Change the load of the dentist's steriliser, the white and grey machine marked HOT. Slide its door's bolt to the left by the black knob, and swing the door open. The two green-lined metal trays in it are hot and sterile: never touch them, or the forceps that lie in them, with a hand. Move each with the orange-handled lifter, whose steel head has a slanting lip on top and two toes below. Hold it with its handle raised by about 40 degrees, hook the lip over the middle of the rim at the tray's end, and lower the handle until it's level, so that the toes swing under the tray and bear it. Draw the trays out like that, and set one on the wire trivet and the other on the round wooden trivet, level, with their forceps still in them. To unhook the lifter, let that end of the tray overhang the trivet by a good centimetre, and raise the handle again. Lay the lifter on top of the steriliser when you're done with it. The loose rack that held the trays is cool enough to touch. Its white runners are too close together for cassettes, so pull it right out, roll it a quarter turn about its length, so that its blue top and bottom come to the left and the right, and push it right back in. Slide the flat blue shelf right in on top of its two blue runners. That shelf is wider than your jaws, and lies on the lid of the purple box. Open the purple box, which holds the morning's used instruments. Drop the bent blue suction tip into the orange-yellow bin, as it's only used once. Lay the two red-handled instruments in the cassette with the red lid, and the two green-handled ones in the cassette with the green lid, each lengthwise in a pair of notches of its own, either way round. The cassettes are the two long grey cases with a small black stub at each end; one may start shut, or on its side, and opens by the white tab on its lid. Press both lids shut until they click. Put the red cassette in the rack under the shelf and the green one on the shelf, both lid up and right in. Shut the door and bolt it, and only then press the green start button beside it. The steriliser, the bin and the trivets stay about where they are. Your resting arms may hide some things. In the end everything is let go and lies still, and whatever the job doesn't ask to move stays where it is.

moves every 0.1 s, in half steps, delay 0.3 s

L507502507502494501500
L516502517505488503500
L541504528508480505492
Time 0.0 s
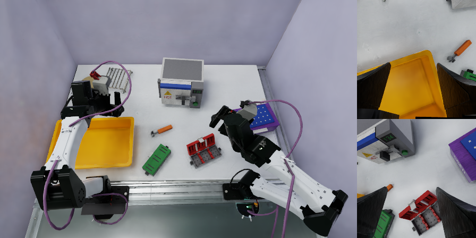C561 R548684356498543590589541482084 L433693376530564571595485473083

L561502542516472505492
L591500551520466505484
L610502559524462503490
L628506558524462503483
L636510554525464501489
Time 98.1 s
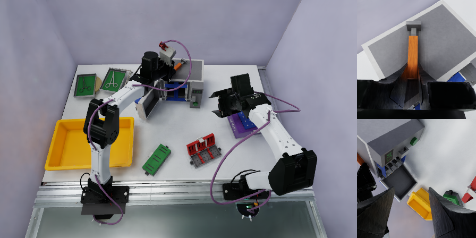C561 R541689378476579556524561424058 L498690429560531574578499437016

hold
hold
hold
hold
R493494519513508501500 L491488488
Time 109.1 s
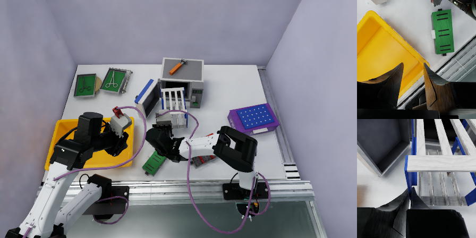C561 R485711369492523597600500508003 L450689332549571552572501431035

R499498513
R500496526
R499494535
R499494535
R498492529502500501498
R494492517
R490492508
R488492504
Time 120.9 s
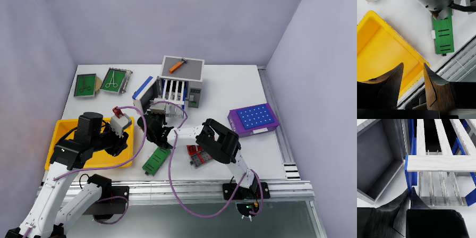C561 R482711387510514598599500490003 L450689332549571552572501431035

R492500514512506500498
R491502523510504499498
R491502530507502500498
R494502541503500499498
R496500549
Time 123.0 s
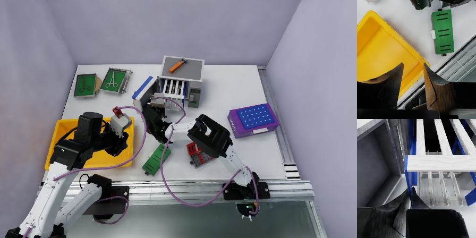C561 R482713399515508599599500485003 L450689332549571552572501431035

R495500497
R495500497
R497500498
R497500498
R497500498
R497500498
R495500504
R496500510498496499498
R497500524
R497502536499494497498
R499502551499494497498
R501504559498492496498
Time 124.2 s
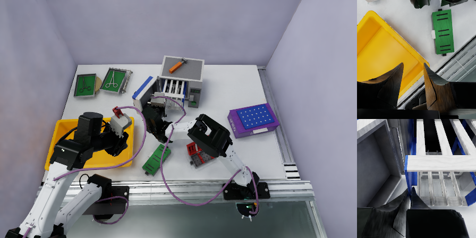C561 R482713400515508599599501485003 L450689332549571552572501431035

R501502559498492496498
R502502558498494496498
R501502548498494496498
R501502540
R499502528499496497498
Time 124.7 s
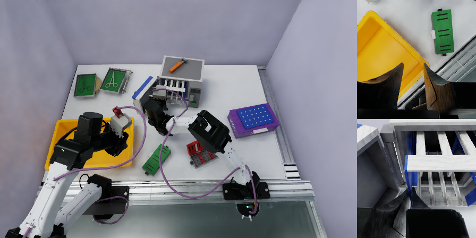C561 R484713412514508599599501486003 L450689332549571552572501431035

R498502522
R499502513
R497500508
R496500502
R496500502
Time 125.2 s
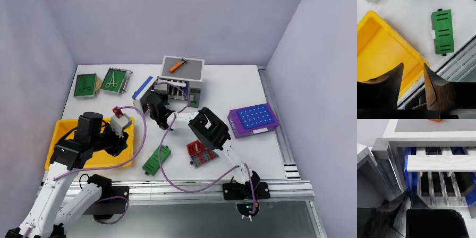C561 R485713418514507599599501486003 L450689332549571552572501431035

R496500502
R496500502
R496500502
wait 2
R499498502500500500516
R499498502500500500516
R499498502502500501514
hold
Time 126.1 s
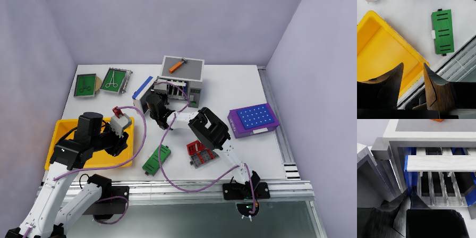C561 R485714418514508599599500486003 L450689332549571552572501431035

hold
hold
hold
R502500485501504503500
R505498470502506504500
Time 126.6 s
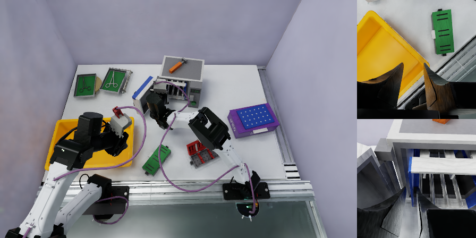C561 R484713418512508599599499488018 L450689332549571552572501431035

R505498442501506506500
R505498416500508504500
R521490402497508505500 L507502504503498499500
R535466397496508507500 L514504508504496498500
R580454401492514509506 L537510516509496494500
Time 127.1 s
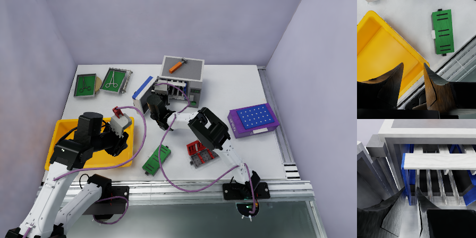C561 R486717415515508598599498485018 L450689332549571552572501431035

R612450407489520510506 L556514520512494491500
R644458408486524508509 L594520523517498484500
R660470409481526505505 L622520526521498478500
R676484414477530502509 L653524519522504472500
R685492422473532502506 L670526514522508469500
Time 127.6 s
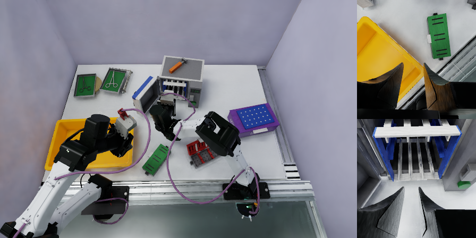C561 R496713400520513597598499480024 L456692332552568551570500429035

R690498429470534503510 L678530509520510468500
R691504435469534504506 L680528506521512466500
R687510444467536508511 L676526501518514467500
R680518452464536508507 L672522496518516467500
R675522460464538513512 L645520494515514472500
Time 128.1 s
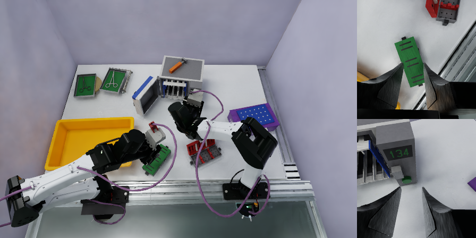C561 R528704389536524590593502462037 L485704328566561544557498418035

R673528464462540516507 L623524491515512476500
R671528467463546522513 L582526492510506487500
R664522470465550526508 L555528494508504495500
R657516468470558529506 L532508501505500496500
R649520461469562530500 L523492505506498494500
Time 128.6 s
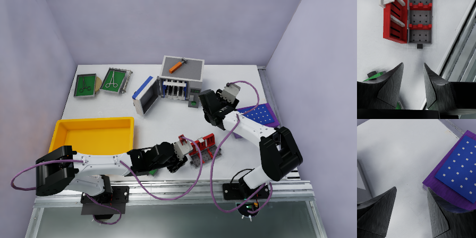C561 R564703387558540571577502436053 L510719324574557536544498410035

R628532452470562529500 L519480507505496492500
R607538444471558527500 L517478506505496492500
R573532451478542520500 L515480507507498493500
R547520463487530513500 L515480507506498494500
R519512474490516508500 L513482506506498494500
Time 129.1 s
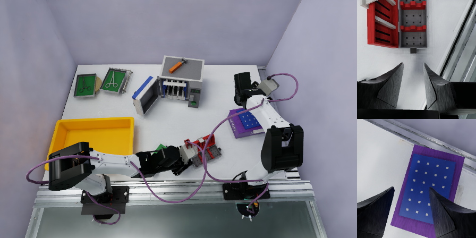C561 R601703386573559534540503408060 L514723322575557534542499409035

R499510478492508505500 L511486505
R491510480492504505500 L508490503
R489510479491502504500 L504494500
R491510480491502504500
R491510480492502502500
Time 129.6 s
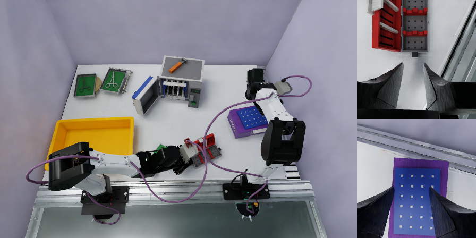C561 R608704384574563524529503404060 L515721324575554537544500410035

R492510483493502503500
R493508489
R496506491
R498504496
hold
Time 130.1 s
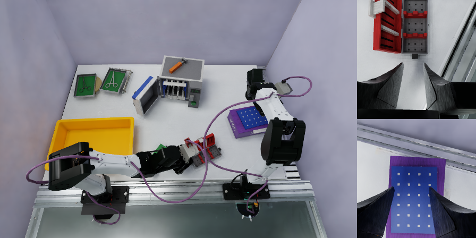C561 R608704382574564521527501404060 L515721324576554537544500410035

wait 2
R506504506 L503506502
R510508514503496499500 L510508504499500497500
R526514523503496499500 L517518506
R539520531506494499500 L524520508501500494500
R559530530504494498500 L526528507503502492500
